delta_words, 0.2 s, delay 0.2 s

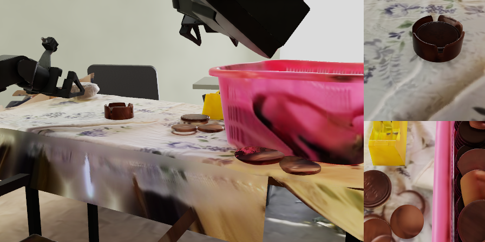R 85 15 988, 32 70 64, 89 0 -45, 93. L -301 143 1046, 45 40 80, 87 1 -49, 99. Camera 250, 0 21 98, 100 0 0

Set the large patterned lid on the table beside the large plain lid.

R left 55 down 20 away 18 tipaway 1 ccw 3 tipright 1 open 6 L close 1
